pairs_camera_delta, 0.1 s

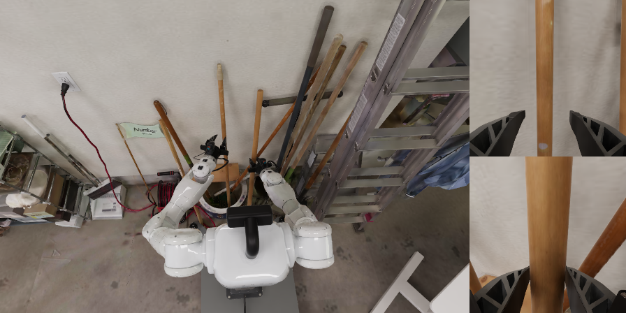R 111 20 1546, -39 -52 76, 92 -24 31, 32. L -75 -95 1351, 32 -72 61, 95 23 -23, 47. Camera 2003, -1 -49 -87

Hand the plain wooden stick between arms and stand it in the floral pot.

R: position x=-3 y=+14 z=-19 rotation rx=+2.4 ry=-0.4 rz=-0.4 grip=-32 | L: position x=+3 y=-1 z=-28 rotation rx=+1.5 ry=+0.4 rz=+0.9 grip=+9
